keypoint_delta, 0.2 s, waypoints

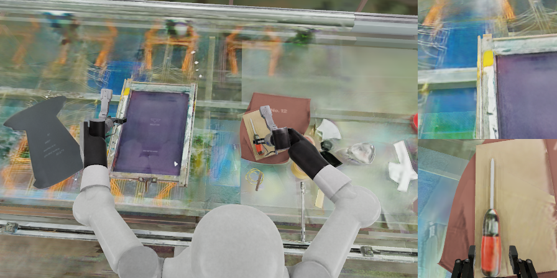R 262 1172 554, -9 91 41, 98 0 22, 46. L -432 1171 667, -1 76 65, 100 7 -6, 63. Camera 1254, 1 90 43, 100 -1 0

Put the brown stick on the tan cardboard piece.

R500500500496500499504500500 L500500500505500500496500500
